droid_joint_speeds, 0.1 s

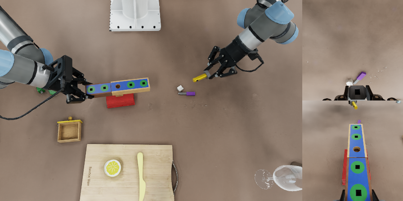R joints 46 -62 71 -18 138 -11, 499 -180 99, -7 64 -76, 99 11 0, 49. L joints -39 -96 -95 -158 -114 170, 432 296 98, 22 -53 -82, 93 37 0, 36. Camera 848 10 803, -39 5 -92, 5 100 4

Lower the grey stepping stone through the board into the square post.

[0.00, 0.00, 0.00, 0.00, 0.00, 0.00, 0.91, 0.00, 0.00, 0.00, 0.00, 0.00, 0.00, 1.00]
